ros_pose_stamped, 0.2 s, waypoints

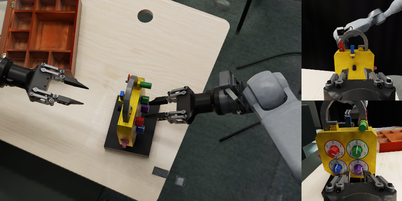R 441 183 82, -34 85 -40, 94 34 -7, 33. L 383 330 166, 17 -97 -20, -98 -18 2, 40. Camera 108 33 1015, 35 15 -92, 40 -92 0
right_pose: {position: {x: 0.4406, y: 0.1832, z: 0.0821}, orientation: {x: -0.494, y: -0.674, z: -0.289, w: 0.468}}
right_gripper: {position: 0.0328}
left_pose: {position: {x: 0.3830, y: 0.3302, z: 0.1662}, orientation: {x: 0.599, y: -0.490, z: 0.480, w: 0.413}}
left_gripper: {position: 0.0395}

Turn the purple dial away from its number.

right_pose: {position: {x: 0.4405, y: 0.1869, z: 0.0823}, orientation: {x: -0.496, y: -0.674, z: -0.288, w: 0.466}}
right_gripper: {position: 0.0330}
left_pose: {position: {x: 0.3831, y: 0.3302, z: 0.1662}, orientation: {x: 0.599, y: -0.489, z: 0.481, w: 0.412}}
left_gripper: {position: 0.0411}
